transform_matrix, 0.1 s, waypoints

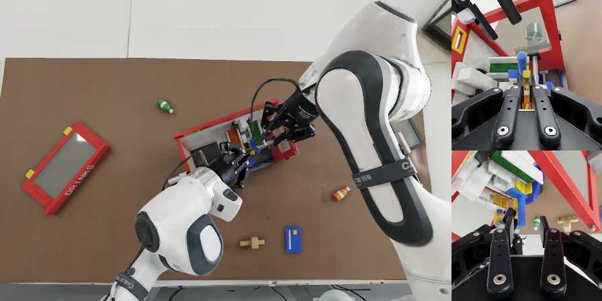R 571 -107 276, -37 38 -84, -38 -89 -24, 35. L 538 -51 224, 48 -58 -66, -88 -32 -36, 9. Camera 451 20 890, 14 -2 -99, 0 -100 2
right matrix: 0.844 -0.383 -0.374 0.571 -0.235 -0.893 0.384 -0.107 -0.482 -0.236 -0.844 0.276; gripper: 0.035
left matrix: -0.001 -0.877 0.480 0.538 -0.752 -0.316 -0.579 -0.051 0.659 -0.362 -0.659 0.224; gripper: 0.009

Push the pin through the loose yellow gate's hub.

right matrix: 0.848 -0.378 -0.373 0.575 -0.224 -0.891 0.394 -0.103 -0.481 -0.251 -0.840 0.286; gripper: 0.034
left matrix: -0.009 -0.882 0.472 0.538 -0.752 -0.305 -0.584 -0.051 0.659 -0.360 -0.661 0.224; gripper: 0.000
